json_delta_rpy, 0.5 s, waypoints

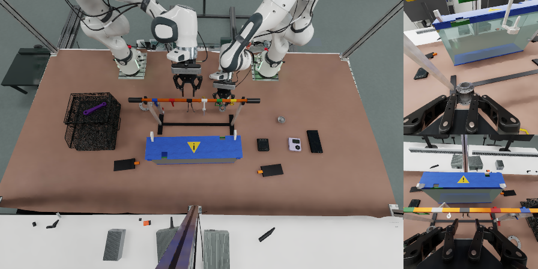R 418 -42 329, 52 -1 -85, 0 -100 1, 50. L 387 157 128, 70 -3 -72, -17 -98 -12, 29. Camera 868 27 1050, -31 0 -95, -1 100 0

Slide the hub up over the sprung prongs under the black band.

{"right": {"position": {"x": -1.8, "y": 6.2, "z": 1.2}, "rotation": {"roll": 0.9, "pitch": -0.5, "yaw": 0.9}}, "left": {"position": {"x": 26.3, "y": -83.2, "z": 7.6}, "rotation": {"roll": -3.1, "pitch": -14.7, "yaw": 3.1}, "grip": 0.00}}
